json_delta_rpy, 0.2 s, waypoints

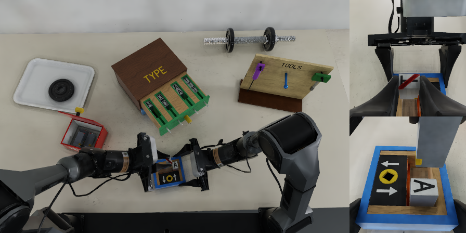R 162 -31 20, -14 81 -57, 99 16 0, 88. L 172 14 104, 12 -78 -61, -99 -14 -1, 22. Camera -1 -4 865, 38 -2 -92, -3 -100 1

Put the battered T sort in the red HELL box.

{"right": {"position": {"x": -0.4, "y": -6.9, "z": -10.4}, "rotation": {"roll": -2.5, "pitch": -0.5, "yaw": 0.3}, "grip": 0.73}, "left": {"position": {"x": -0.9, "y": 2.1, "z": -1.8}, "rotation": {"roll": 0.2, "pitch": 0.1, "yaw": 0.5}, "grip": 0.16}}
